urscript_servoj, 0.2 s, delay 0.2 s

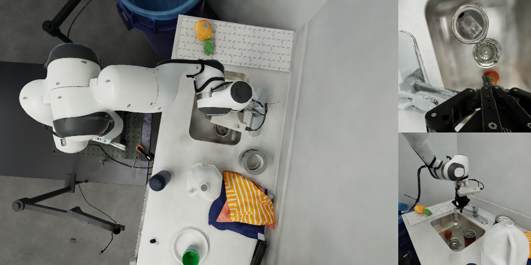R joints 8 18 2 -120 2 138 -67, 571 106 127, -2 3 -100, -97 24 2, 0. Camera 468 -71 1131, -2 6 -100, 100 7 -1
servoj([0.1466, 0.3165, 0.0280, -2.0875, 0.0360, 2.4024, -1.1706])
rq_move(255)

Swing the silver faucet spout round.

servoj([0.2659, 0.3309, 0.0399, -2.0664, -0.0478, 2.4391, -0.9194])
